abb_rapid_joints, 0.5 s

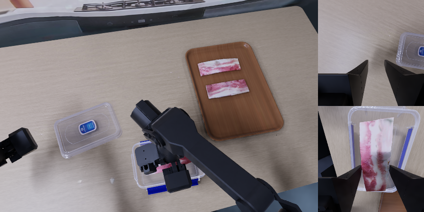R joints 29 106 90 -76 1 -61, 295 -63 106, -3 -4 -100, 100 0 -3, 51. L joints 19 107 96 -61 0 -1, 397 359 141, 29 10 -95, 34 -94 1, 30. Camera 153 8 779, 42 -11 -90, -24 -97 1
T_ROB_R: MoveAbsJ [28.7,106.3,90.1,-76.3,0.7,-61.3], vmax, fine, tool0;
T_ROB_R: g_MoveTo 50.8;
T_ROB_L: MoveAbsJ [19.1,106.5,95.9,-61.4,0.1,-0.9], vmax, fine, tool0;
T_ROB_L: g_MoveTo 30.3;

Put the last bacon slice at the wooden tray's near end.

T_ROB_R: MoveAbsJ [12.2,107.5,93.8,-78.3,1.0,-76.3], vmax, fine, tool0;
T_ROB_R: g_MoveTo 45.8;
T_ROB_L: g_MoveTo 30.0;
